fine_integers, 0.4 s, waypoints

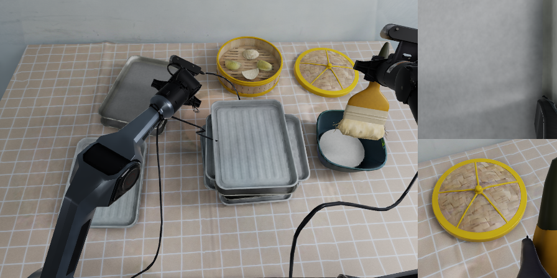R 468 -418 236, 74 -25 -63, -33 -95 0, 31. L 540 93 53, 51 22 -83, -25 -89 -38, 5. Camera -3 -2 727, 50 -1 -86, -2 -100 0
46783,-41831,23612,26757,-4498,12804,3100,54037,9306,5255,-26918,4902,-6869,515

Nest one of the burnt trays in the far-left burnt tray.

46785,-41832,23614,26751,-4487,12792,0,53909,9908,5002,-26871,4712,-6593,0
